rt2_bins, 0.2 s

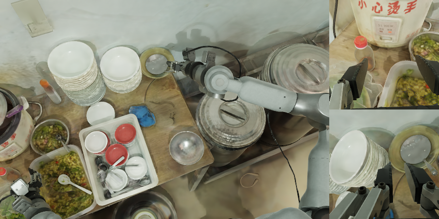R 746 -84 246, 74 22 -63, -14 -88 -46, 21. L 574 597 178, 79 25 -55, 34 -94 5, 63. Camera 162 212 1280, 36 -17 -92, -42 -91 0

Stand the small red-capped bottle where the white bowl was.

0 102 94 126 124 121 133 188 143 156 119 127 135 145 103
